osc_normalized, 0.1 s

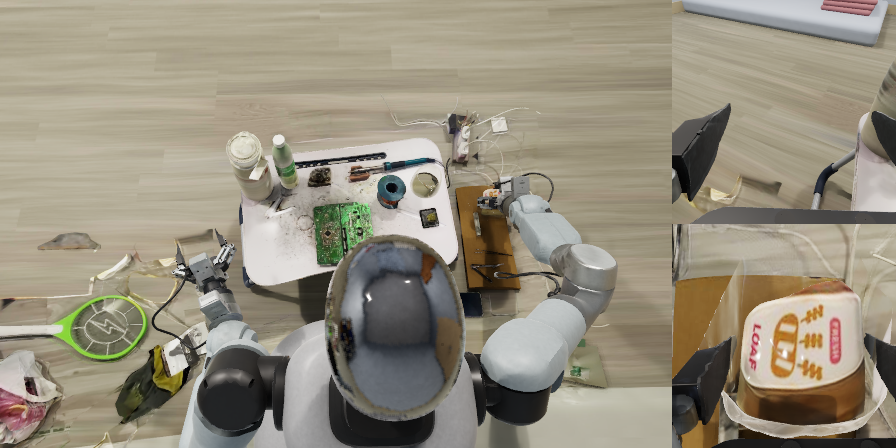R 577 -460 64, 50 1 -86, 3 -100 0, 85. L 339 394 438, 88 40 -26, 42 -91 0, 92. Camera -11 53 1513, 33 0 -94, -2 -100 -1

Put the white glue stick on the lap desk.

[0.000, 0.002, 0.002, 0.000, 0.000, 0.000, -0.87, 0.000, 0.000, 0.000, 0.000, 0.000, 0.000, -1.00]
